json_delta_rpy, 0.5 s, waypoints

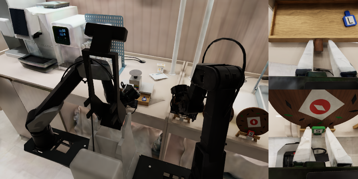R 323 -244 63, 64 -5 -76, -7 -100 0, 25. L 371 53 22, 78 5 -62, 5 -100 -1, 31. Camera -317 -201 652, 76 26 -59, 32 -95 0

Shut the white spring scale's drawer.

{"right": {"position": {"x": -1.4, "y": 0.4, "z": -2.4}, "rotation": {"roll": 0.0, "pitch": 1.1, "yaw": 0.4}, "grip": 0.43}, "left": {"position": {"x": 64.8, "y": 5.9, "z": -1.7}, "rotation": {"roll": -0.2, "pitch": 0.2, "yaw": 0.4}, "grip": 0.32}}
